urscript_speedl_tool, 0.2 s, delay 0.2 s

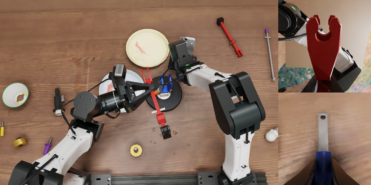R 165 903 462, 12 77 63, 98 0 -19, 17. L 23 640 229, 95 -10 28, -13 -99 6, 12. Camera 917, -1 95 32, 100 1 0

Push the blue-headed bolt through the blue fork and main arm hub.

speedl(in_tool([0.035, -0.009, -0.049, 0.02, 0.03, 0.02]), a=5) # right
rq_move(255) # right
speedl(in_tool([0.014, 0.005, 0.024, -0.05, -0.10, 0.43]), a=5) # left
rq_move(255) # left
